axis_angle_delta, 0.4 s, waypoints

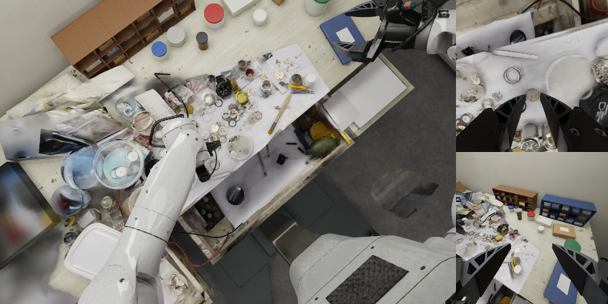R 367 -404 233, 76 32 -57, 41 -91 2, 80. L 390 61 19, 0 0 -100, 25 97 0, 37. Camera 262 51 895, 9 -8 -99, -64 -77 0

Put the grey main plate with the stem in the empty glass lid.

left position: 0.0 -0.1 -0.8; rotation: 0.82 0.37 -0.44 0.1; gripper: 3.6
